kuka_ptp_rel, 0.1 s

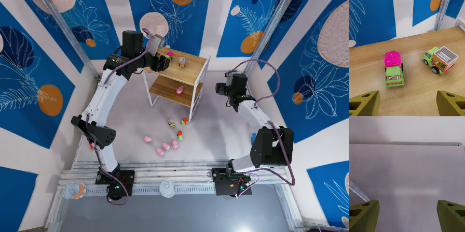R joints 0 85 61 -6 0 0, 456 -306 212, 86 1 -51, 1 -100 0, 57. L joints -26 110 132 -48 15 7, 458 36 407, 66 -60 -45, -67 -74 1, 54. Camera -110 -12 850, 50 0 -87, -2 -100 -1

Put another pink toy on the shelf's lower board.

R: GRIP(57.1)
L: PTP_REL {A1 1.53, A2 -5.19, A3 -6.98, A4 -0.96, A5 4.44, A6 3.96}
L: GRIP(59.6)
